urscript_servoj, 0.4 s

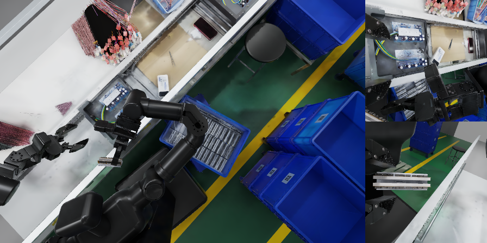R joints 67 -98 -84 -125 -149 75 1, 196 -115 912, -27 77 -58, 51 -39 -76, 28. L joints 25 159 58 -106 116 31 -31, 368 -110 1014, 4 -64 -77, -100 -1 -4, 41. Camera 70 -437 1828, 7 -6 -100, -63 -77 0
servoj([1.1775, -1.7076, -1.4648, -2.1888, -2.5955, 1.3061, 0.0093]) # right
rq_move(168) # right
servoj([0.4379, 2.7712, 1.0043, -1.8479, 2.0259, 0.5383, -0.5493]) # left
rq_move(128) # left

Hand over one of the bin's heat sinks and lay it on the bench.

servoj([1.0300, -1.8690, -1.5963, -2.2145, -2.5968, 1.3186, -0.0683]) # right
rq_move(255) # right
rq_move(126) # left
